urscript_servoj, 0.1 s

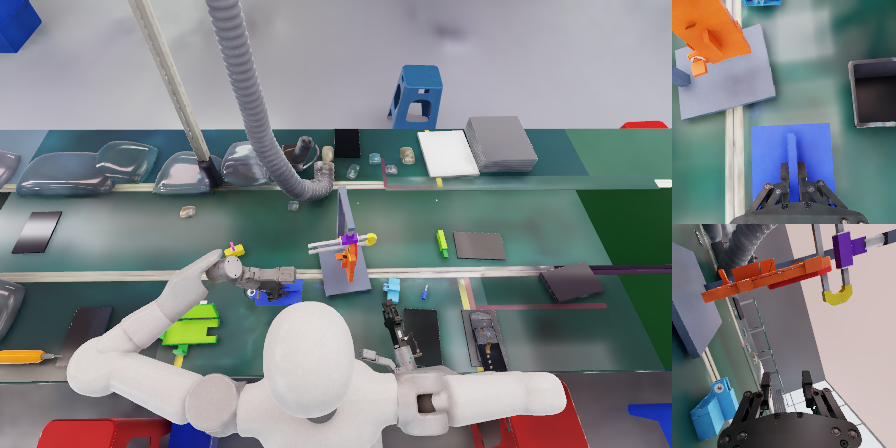R joints 13 74 -92 -121 -13 30 -80, 311 -221 123, 96 21 18, -13 -24 96, 31. L joints -90 66 89 -118 -42 35 -54, 353 112 175, 10 -56 -82, -99 3 -14, 8. Camera -97 -16 1244, 55 -3 -84, -4 -100 2
servoj([0.2259, 1.2880, -1.5979, -2.1082, -0.2221, 0.5316, -1.3894]) # right
rq_move(141) # right
servoj([-1.5720, 1.1577, 1.5491, -2.0604, -0.7388, 0.6128, -0.9448]) # left
rq_move(226) # left

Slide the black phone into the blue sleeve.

servoj([-0.2006, 1.3205, -1.2832, -2.0792, -0.3748, 0.3774, -1.3897]) # right
rq_move(138) # right
rq_move(255) # left
